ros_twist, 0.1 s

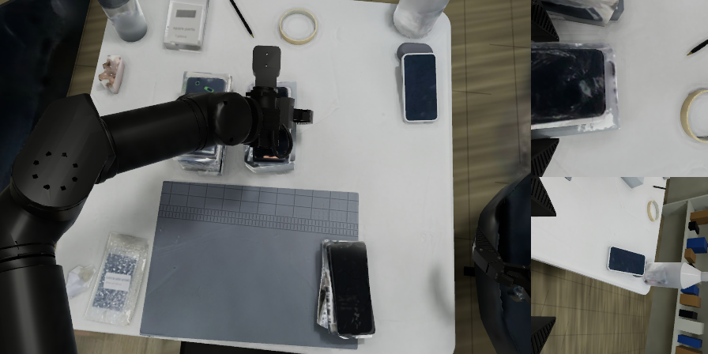R 377 -339 144, 78 22 -59, 28 -96 2, 108. L 583 80 24, 35 0 -94, 3 -100 0, 105. Camera 197 59 914, 27 3 -96, 9 -100 0

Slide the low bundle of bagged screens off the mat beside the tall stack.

right_twist: {linear: {x: 0.000, y: 0.000, z: 0.000}, angular: {x: 0.00, y: 0.00, z: 0.00}}
right_gripper: {position: 0.108}
left_twist: {linear: {x: -0.012, y: 0.012, z: 0.012}, angular: {x: 0.20, y: 0.07, z: 0.11}}
left_gripper: {position: 0.108}
